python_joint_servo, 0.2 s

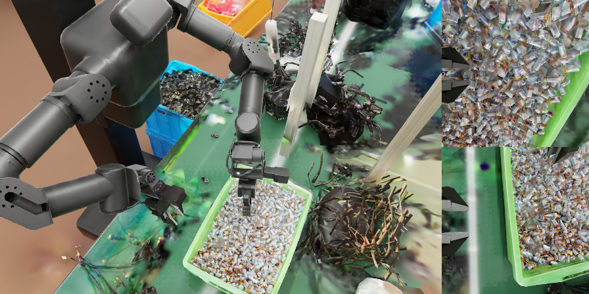R joints -30 -90 78 -145 -104 1 -55, 258 -269 133, 43 0 -90, -9 -99 -5, 29. L joints -69 10 -95 -78 151 0 54, 455 -143 119, 20 -36 -91, 22 -89 40, 15. Camera 592 -646 1133, -25 55 -79, 91 42 0
right.servo_j([-0.519, -1.575, 1.353, -2.534, -1.806, 0.025, -0.968])
right.gripper.move(0.029)
left.servo_j([-1.213, 0.167, -1.663, -1.365, 2.636, -0.004, 0.940])
left.gripper.move(0.015)

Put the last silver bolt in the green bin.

left.servo_j([-1.196, 0.155, -1.648, -1.335, 2.621, 0.016, 0.939])
left.gripper.move(0.000)
